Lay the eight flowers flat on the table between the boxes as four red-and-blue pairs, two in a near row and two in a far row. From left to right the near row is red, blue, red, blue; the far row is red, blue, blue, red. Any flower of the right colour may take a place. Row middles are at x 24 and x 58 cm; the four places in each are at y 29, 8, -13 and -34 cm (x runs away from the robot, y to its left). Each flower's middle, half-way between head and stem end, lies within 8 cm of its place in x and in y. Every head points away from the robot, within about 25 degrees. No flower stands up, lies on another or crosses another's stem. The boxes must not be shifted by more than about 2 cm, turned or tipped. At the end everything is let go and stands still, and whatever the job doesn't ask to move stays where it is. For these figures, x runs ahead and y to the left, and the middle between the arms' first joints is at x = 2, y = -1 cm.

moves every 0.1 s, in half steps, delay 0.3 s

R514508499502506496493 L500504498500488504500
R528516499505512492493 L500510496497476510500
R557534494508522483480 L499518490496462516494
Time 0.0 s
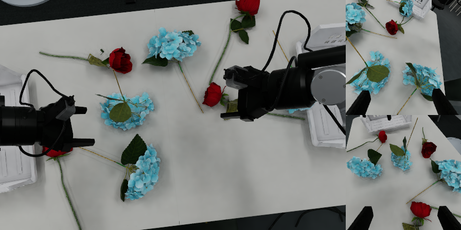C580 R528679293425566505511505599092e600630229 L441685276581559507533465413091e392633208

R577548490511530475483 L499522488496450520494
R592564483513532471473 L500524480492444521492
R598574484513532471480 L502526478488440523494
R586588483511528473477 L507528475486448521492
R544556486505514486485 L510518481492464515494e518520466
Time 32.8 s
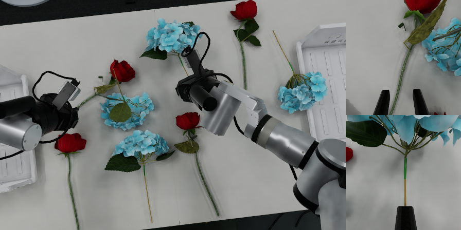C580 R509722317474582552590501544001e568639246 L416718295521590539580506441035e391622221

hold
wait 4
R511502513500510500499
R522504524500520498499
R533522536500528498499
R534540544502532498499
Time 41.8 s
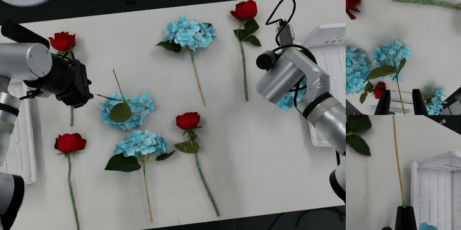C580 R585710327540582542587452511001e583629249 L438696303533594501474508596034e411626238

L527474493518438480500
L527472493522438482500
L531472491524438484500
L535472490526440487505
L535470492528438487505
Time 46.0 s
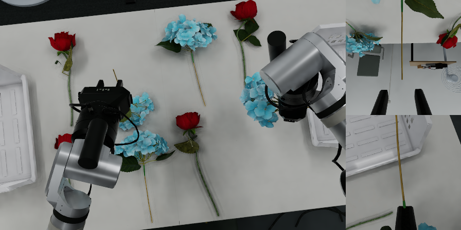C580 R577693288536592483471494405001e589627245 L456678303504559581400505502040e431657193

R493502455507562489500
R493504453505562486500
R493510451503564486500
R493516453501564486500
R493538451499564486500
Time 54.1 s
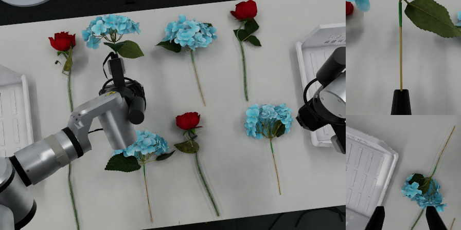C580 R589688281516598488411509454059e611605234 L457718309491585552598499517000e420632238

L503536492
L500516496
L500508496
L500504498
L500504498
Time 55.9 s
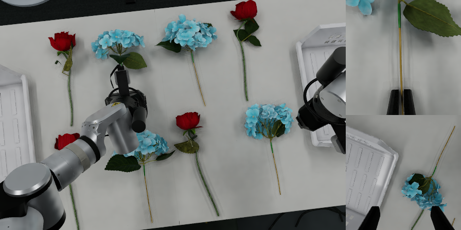C580 R589688281516598488411509454080e611605234 L457735307492585552599500515016e430639235

L475406467490504501508
L442404460474514503525
L414410457461522506521
L393416461465526510530e408418495
L391422463471528511521e421428482
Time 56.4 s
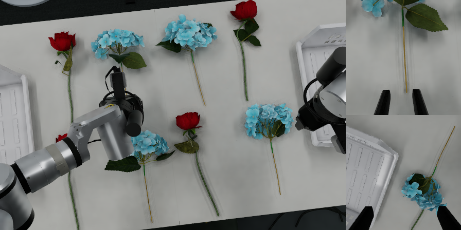C580 R589688281516598488411509454091e611605234 L454721299493589544599502510038e415632235

L387432462484526502523
L380436470499526494513
L372444471512528485512
L370448471518528478506
L384460472519522476500
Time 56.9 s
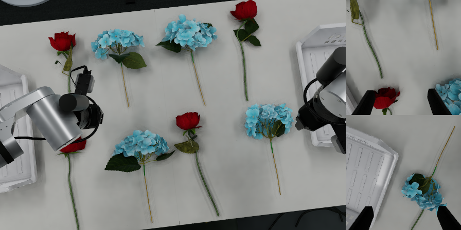C580 R589688281516598488411509454091e611605234 L429703287497598521598507481081e393612231

L419474488516510486500
L441484490511506487500
L448478495516512484500
L438478498516508486500
L442482496514508485500
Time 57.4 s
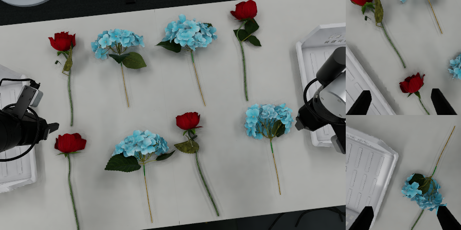C580 R589688281516598488411509454091e611605234 L405694281521592532591493459089e377596212

L466492497507504493500
L488498499
L504496502
L504496504
L502496504
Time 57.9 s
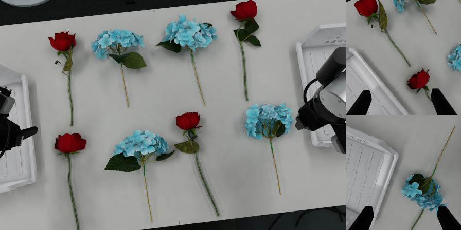C580 R589688281516598488411509454091e611605234 L394690279533586538586489451089e375595205

L502496504
L500496502
hold
hold
hold
hold
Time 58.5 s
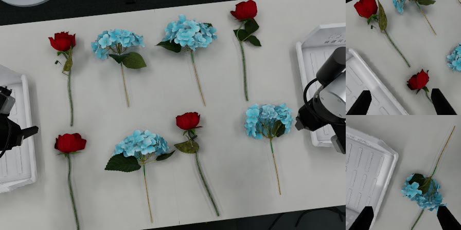C580 R589688281516598488411509454091e611605234 L394690280534586539586488451089e375595205

hold
hold
hold
hold
hold
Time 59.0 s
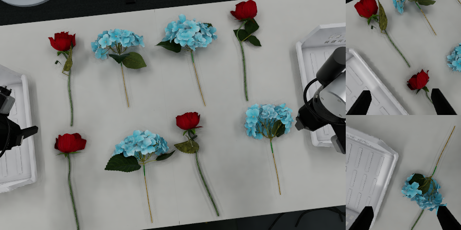C580 R589688281516598488411509454091e611605234 L394690280534586539586488451089e375595205

hold
hold
hold
hold
hold
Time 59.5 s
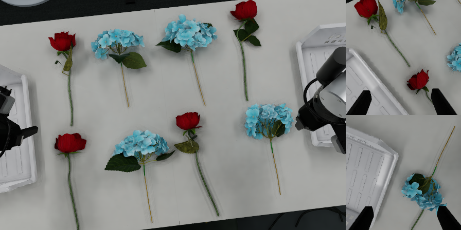C580 R589688281516598488411509454091e611605234 L394690280534586539586488451089e375595205

done
